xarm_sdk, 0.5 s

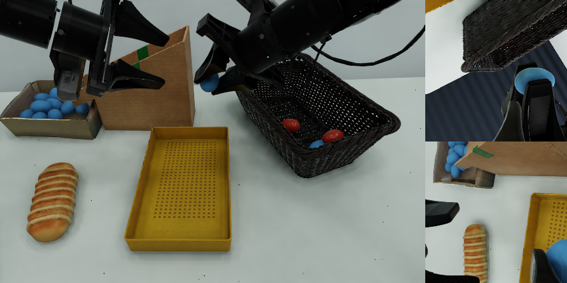R 430 25 181, 31 67 -68, 12 -73 -67, 25. L 425 98 216, 24 -83 -50, 88 -3 47, 63. Camera 29 13 416, 75 2 -66, 1 -100 -2
right.set_servo_cartesian([430.5, 25.0, 181.0, -135.2, -17.9, -8.0])
right.set_gripper_position(216)
left.set_servo_cartesian([425.3, 98.3, 215.9, 136.5, 46.6, 53.7])
left.set_gripper_position(541)

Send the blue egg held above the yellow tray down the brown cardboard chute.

right.set_servo_cartesian([420.6, 59.5, 207.7, -130.0, -25.5, -1.1])
right.set_gripper_position(126)
left.set_servo_cartesian([418.4, 85.4, 214.5, 135.0, 50.0, 52.9])
left.set_gripper_position(546)
